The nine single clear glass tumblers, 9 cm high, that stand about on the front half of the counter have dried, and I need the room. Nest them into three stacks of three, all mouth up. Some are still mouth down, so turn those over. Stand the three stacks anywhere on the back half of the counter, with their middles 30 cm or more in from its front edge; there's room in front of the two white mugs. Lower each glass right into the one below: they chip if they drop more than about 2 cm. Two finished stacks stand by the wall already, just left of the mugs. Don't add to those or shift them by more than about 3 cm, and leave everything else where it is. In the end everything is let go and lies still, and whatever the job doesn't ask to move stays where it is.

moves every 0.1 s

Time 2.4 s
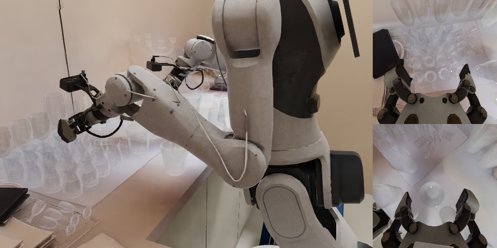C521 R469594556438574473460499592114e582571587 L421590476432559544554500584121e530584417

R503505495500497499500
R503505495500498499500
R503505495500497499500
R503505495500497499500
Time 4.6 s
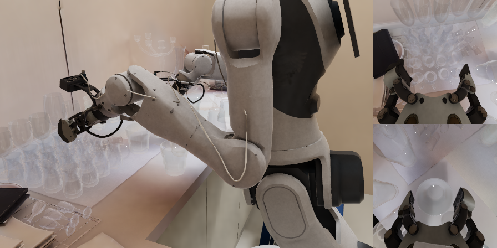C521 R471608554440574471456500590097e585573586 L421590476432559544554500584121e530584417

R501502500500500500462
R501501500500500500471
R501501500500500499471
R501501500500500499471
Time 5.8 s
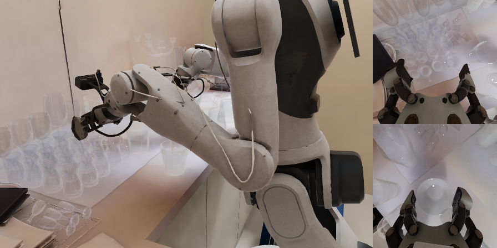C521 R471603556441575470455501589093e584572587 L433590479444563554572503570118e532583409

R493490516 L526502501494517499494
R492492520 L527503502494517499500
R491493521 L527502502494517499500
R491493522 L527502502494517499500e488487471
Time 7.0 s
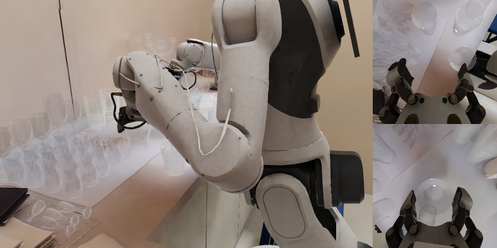C521 R464602578442576470455501589093e578567592 L469593484496579562600507497114e515567383

R491495521 L526504503495518500500e468474483
R490494521 L527505502494518499500
R490495520 L527504504494518499500
R491495518 L524505503495517500500e472484500
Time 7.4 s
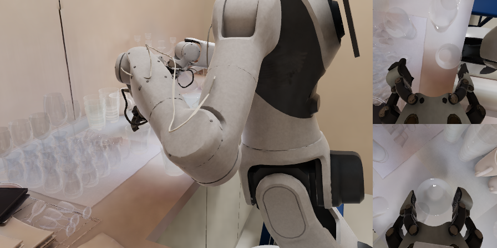C521 R462602587442576471455500590093e575566593 L480595485512583554596505471114e504560380

R493495510 L515503502497511500500e476481495
R494495506 L511504500497509499500
R495495505 L513504502497510499500
R495495505 L513504502497509500500e483490503
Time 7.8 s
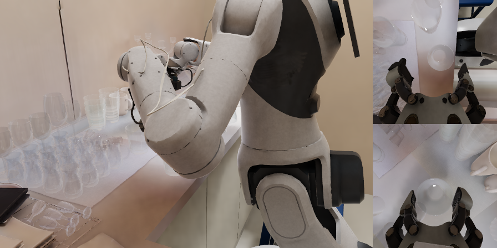C521 R461602590442576471456500590093e574565593 L486597486521585548590502457114e497556380

R495495504 L511503502498507500500e482486500
R496495501 L504502500499504500500
R497495500 L503502501499503500500
R497495499 L504504501499504500500
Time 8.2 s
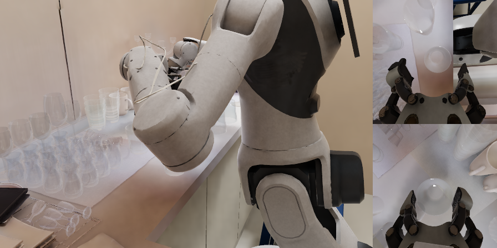C521 R460602591442576471456500590093e573565593 L489598486524586545587501451114e493553381

R497496499 L506505501499505499500e488491502
R497496499 L505505500498505499500e486488501
R497495499 L503505499498505501500
R498496500 L503503500499503500500
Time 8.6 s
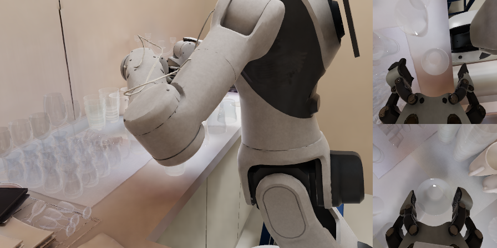C521 R460601591441575471456500590093e573565593 L491600486528586542584500445114e489551382

R499498500
Le495494500
Le496494499
hold
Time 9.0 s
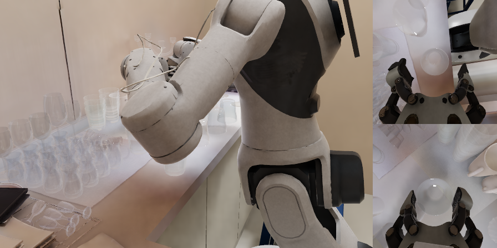C521 R460601591441575471456500590093e573565593 L491600486528587541583499445114e488550382

hold
hold
R500507500 L501508500
R500514500 L502515500
R501513500 L504512500
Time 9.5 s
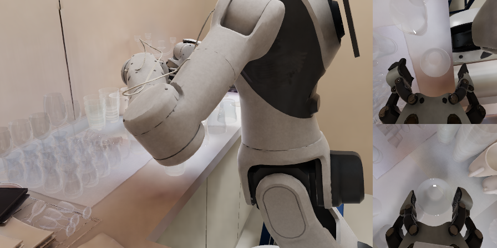C521 R459603591440575471456500590093e573565593 L491603486527587541584500445114e489551382

R501510499 L504510500
R500508499 L502510501e498497499
R501509500 L502510500e497495499
R501508500 L500509499
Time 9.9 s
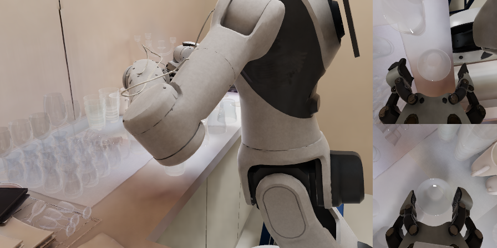C521 R459606591440575470456500590093e573566592 L492607486528587541584500445114e489551382

R501507500 L500507499
R501506499 L501507500
R501506499 L501507500
R501505500 L502506500e496496500
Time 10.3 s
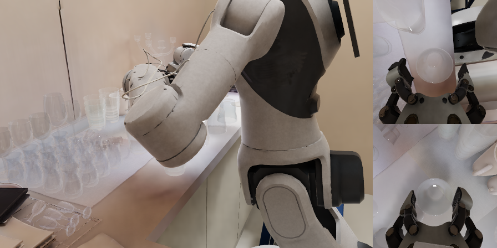C521 R459607591440575470456500590093e573566592 L492610486528587541584499445114e490552382

R501504500500500500516 L502504500500501500460e495493499
R501503500500500500516 L500502499500501501460
R501502500500500499513 L500501500500500500462
R501503501 L500501500500500500470
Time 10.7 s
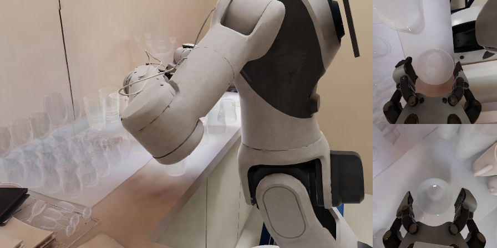C521 R459607591440574470456500590107e574567592 L492611486528587541583500444093e489550382

R501503500 L500501500500500500470
R501502500 L500501500500500500470
hold
hold
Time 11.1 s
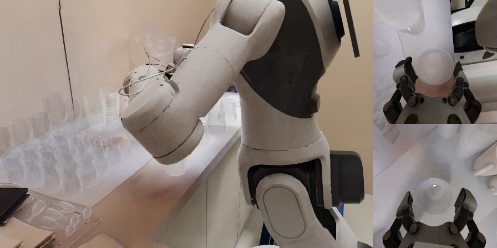C521 R459608591440575470456500590108e573566592 L492611486528587542583500444093e488550382

R500491500 L500489499
R500480500 L500478499
R501478501 L498467503500498501490
R503482503 L496463505500497501490
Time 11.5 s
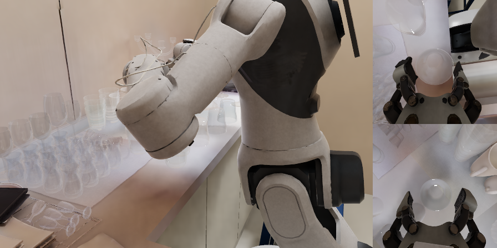C521 R460602590441575470455501590108e574565593 L492602486528587541585498447093e486547382

R505487502 L496462505501497501490
R509489502501501500494 L492467512501496501490
R513492503501502499494 L489470519501495501490
R515494503 L488470523501495501490
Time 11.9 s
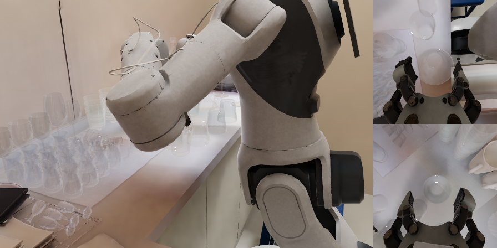C521 R464598591441575471457500590103e578563595 L489589491525587543588498453093e481545386

R519494503501501499495 L487475525501495501490e479494521
R524495503501501498500 L486480527501495501490e478492522
R527496504502501498494 L486484527501495501490
R527496504502502498500 L486486527501495501490
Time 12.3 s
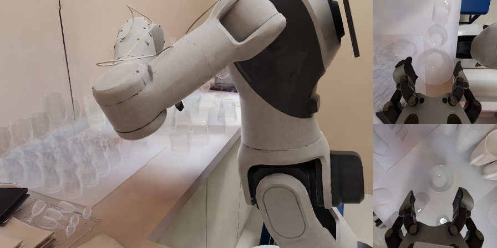C521 R473596592442577473459500591097e586560597 L483582502520587545592499461093e473544396

R527497503 L487489528501495501490
R527497503501501498500 L487490528500495500490e482488524
R528499504501502497500 L486492528500496500490e481483523
R527498504 L484492528501496501490
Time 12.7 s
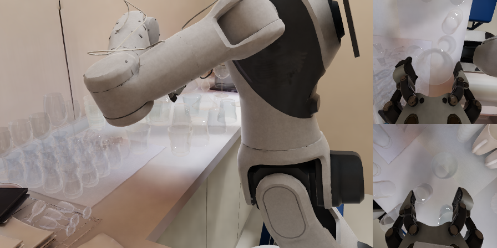C521 R483595593443578475461501592095e597554598 L477579513517587546595499468093e467542406

R527499503501501498500 L486494529501495501490
R528500503502502498500 L486495529501495501490
R528500502501501498500 L486497529500495500490e488486524
R528501502501501497500 L485498529500495500490e488483524
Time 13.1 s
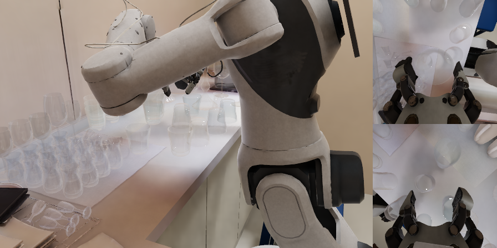C521 R494594594444580478463500593095e607548598 L472579525513587548597499475093e463540416

R527501502501501497500 L484498528500495501490
R527501501501501498500 L486499529501495501490
R528501501500501498500 L487500529501495500490
R527502501500502498500 L486501529501495500490e496491525
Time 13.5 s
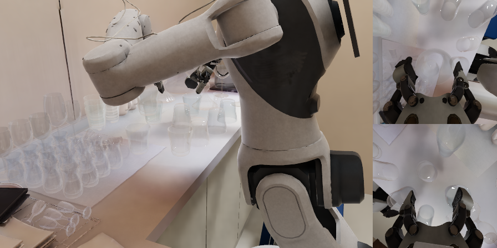C521 R504594596446582480464500593095e615548593 L466579536509587549599499483093e461538427

R526501501 L486503529501495500490e496489525
R526501500500502499500 L485504528500495500490
R526501502501502498500 L486505528500494500490
R526501502501502498500 L486506529501494501490
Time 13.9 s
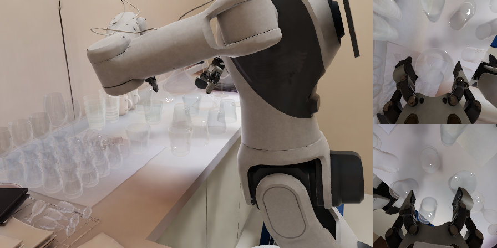C521 R515595596448583482466500594095e623552585 L459582547505587549600499491093e461536437

R526501502 L487508528501495500490
R526502501500502499500 L488510527500495500490
R526503501500502498500e518494484 L487512526500495500490
R526502501500502498500e519489486 L488513526501495500490
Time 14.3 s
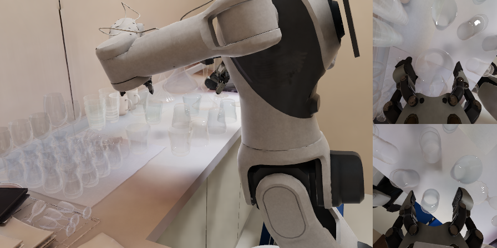C521 R525595597449585484469500595095e629552578 L454588558501587549600499499093e463537447

R526503501 L489516523501495500490
R524504501501501498500 L491518520501495500490
R515502500 L495512512500497500490
R513502501500501499500e510489494 L497511508500497500490
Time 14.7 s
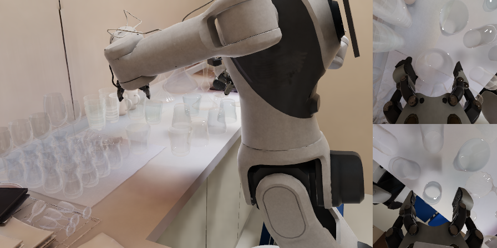C521 R533596598451586485470500595095e634551572 L450594564498587549600499505093e466538454

R514503501e511487494 L497512509501497500490
R515505501501501498500 L498514508501498500490
R511503501 L498511506500498500490
R507502500 L499508505
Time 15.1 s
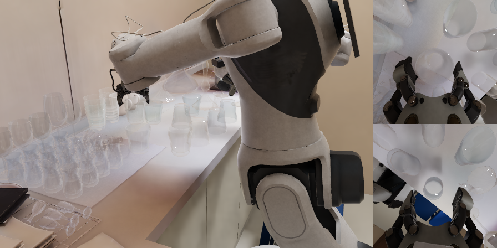C521 R538598598452586486471500596095e637548569 L449600566497587549600499508093e468540457

R505503500 L500506504501499500490
R504503500e504492499 L500506502501498500490
R504503500e505490500 L500506502
R505504501500501499500 L500505503
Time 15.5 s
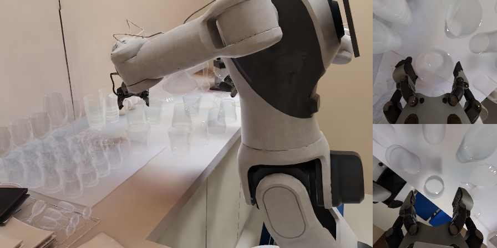C521 R540599598452586486471500596095e639546568 L449603567496587549599499511093e469541458

R504504501 L500504503501499500490
R502502501 L500502502
hold
L500498502
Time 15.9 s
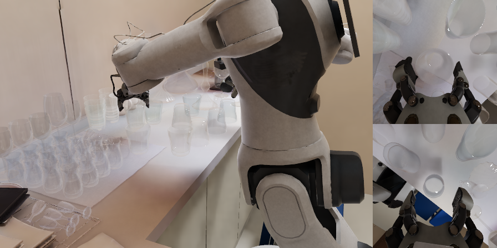C521 R540600598452587486472500596095e639546568 L449604567495587549599499511093e469542458

L500498502
L500498502
hold
hold
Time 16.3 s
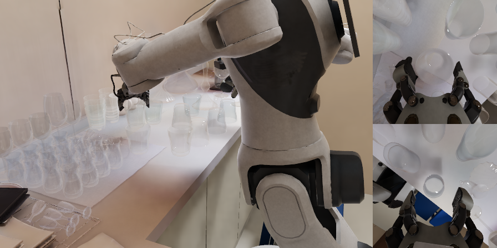C521 R540600598452587486472500596095e639546568 L449604568495587550599499511093e470542458

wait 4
R500510498 L500507499
R499519496 L500513498
R499514495 L501512497
R499511498 L501509498
